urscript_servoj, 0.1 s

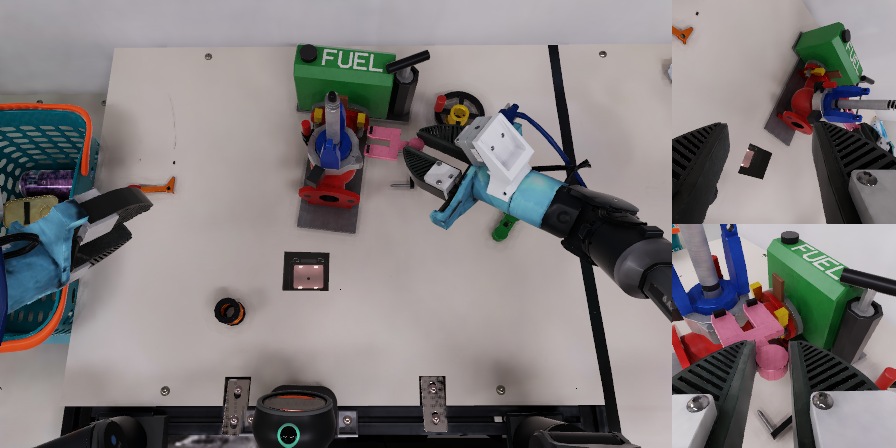R joints -2 95 -41 -76 -47 43, 386 -124 131, 59 70 -41, 77 -64 2, 21. L joints 21 55 -42 -48 60 3, 259 220 211, 62 -45 -64, 31 -61 73, 57. Camera 106 -15 709, 28 1 -96, 0 -100 -1
servoj([-0.0432, 1.6517, -0.7100, -1.3320, -0.8254, 0.7495]) # right
rq_move(199) # right
servoj([0.3599, 0.9517, -0.7365, -0.8384, 1.0484, 0.0560]) # left
rq_move(100) # left

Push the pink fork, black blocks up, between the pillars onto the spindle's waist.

servoj([-0.0178, 1.6646, -0.7106, -1.2936, -0.8500, 0.7049]) # right
rq_move(255) # right
servoj([0.4035, 0.9713, -0.7236, -0.8836, 1.0962, 0.0847]) # left
rq_move(97) # left
